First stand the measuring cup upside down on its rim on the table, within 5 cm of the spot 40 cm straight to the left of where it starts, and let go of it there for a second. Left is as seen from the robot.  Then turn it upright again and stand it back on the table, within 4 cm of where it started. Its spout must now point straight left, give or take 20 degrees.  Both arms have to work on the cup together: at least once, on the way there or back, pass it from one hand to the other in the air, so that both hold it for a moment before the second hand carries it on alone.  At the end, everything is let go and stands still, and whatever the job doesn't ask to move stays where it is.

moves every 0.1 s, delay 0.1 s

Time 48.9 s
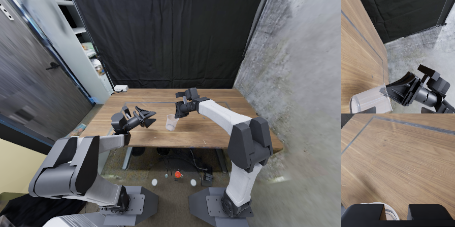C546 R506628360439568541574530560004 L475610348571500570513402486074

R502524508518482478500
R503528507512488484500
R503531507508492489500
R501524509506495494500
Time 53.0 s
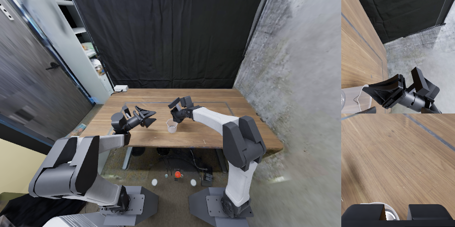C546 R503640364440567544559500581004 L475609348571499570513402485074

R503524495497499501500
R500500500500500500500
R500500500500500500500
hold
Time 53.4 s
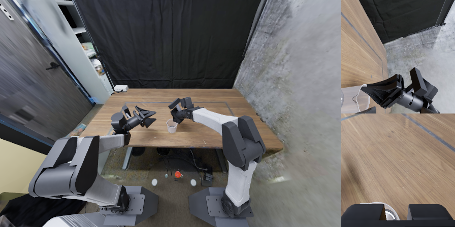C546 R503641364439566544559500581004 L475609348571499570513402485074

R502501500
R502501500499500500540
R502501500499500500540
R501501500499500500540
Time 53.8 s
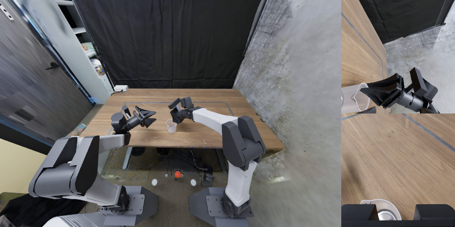C546 R503641364439566544559500581025 L475609348571499570513402485074

R500501499499500500539
R503491497499500500522
R505482495499500500510
R508468493
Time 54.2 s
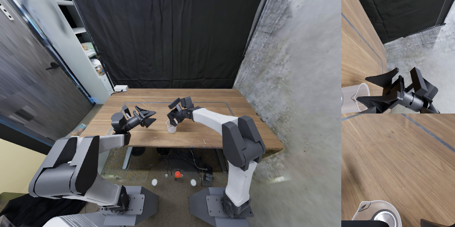C546 R503640364439566544559500581075 L475609348571499570513402485074

R512455490
R513449489
R512448489
R508463489
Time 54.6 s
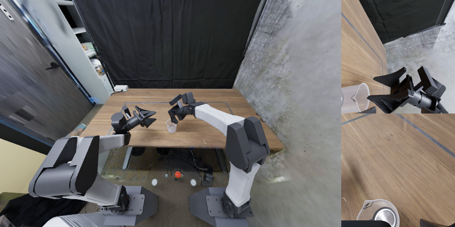C546 R505632364440566545560500580074 L475609348571499570513402485074

R506480489
R505492488
R504494489
R503493492
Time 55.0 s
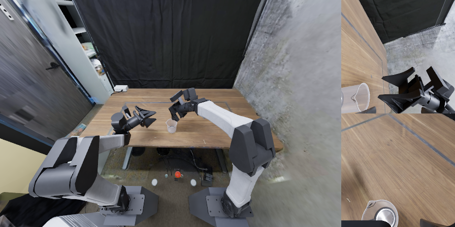C546 R506626363440566545560500580074 L475609348571499570513402485074

R503492493
R502491494
R501491496
R500494497
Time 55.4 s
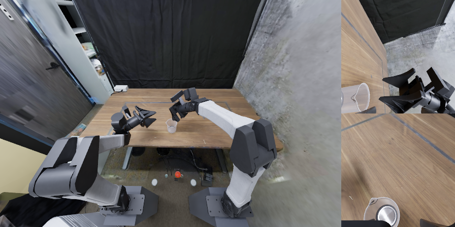C546 R507625362440566544559501580074 L475609348571499570513402485074

R500499498
R500503499
R500504499
R500504499
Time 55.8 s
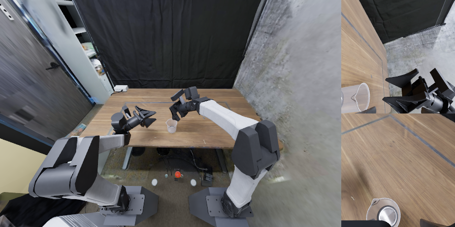C546 R507623362439565544559500581074 L475609348571499570513402485074

R500504499
R500504500
R500504499
R500504500
R500504500
R500504500
R501504500
R500504500
R500504499
R500504500
R500503500
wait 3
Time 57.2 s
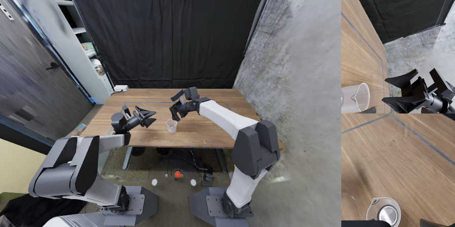C546 R507624361439566544559501581074 L475609348571499570513402485074

hold
hold
hold
hold
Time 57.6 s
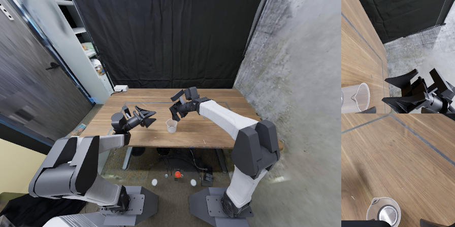C546 R507624361439566544559501581074 L475609348571499570513402485074

hold
hold
hold
hold
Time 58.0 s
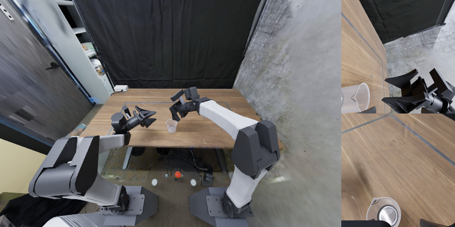C546 R507624361439566544559501581074 L475609348571499570513402485074

hold
hold
hold
hold
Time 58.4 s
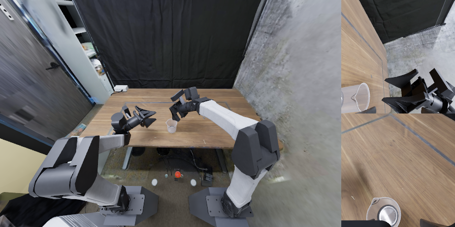C546 R507624361439566544559501581074 L475609348571499570513402485074

done
